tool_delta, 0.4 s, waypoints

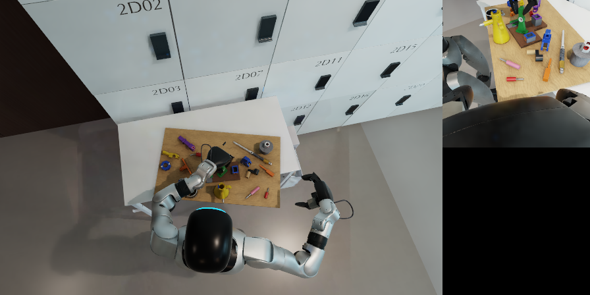R 316 1024 223, -79 57 21, 31 8 95, 95, tips -32 27 135, -36 137 126, -55 42 57. L 24 1088 329, 24 94 -23, 73 -2 69, 15, tips 25 71 127, 30 95 125, 56 43 50. Camera 1181, 1 93 36, 100 -1 0

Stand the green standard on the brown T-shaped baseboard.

R500500501500500500500 L500500500501500500515t501497501i501503501
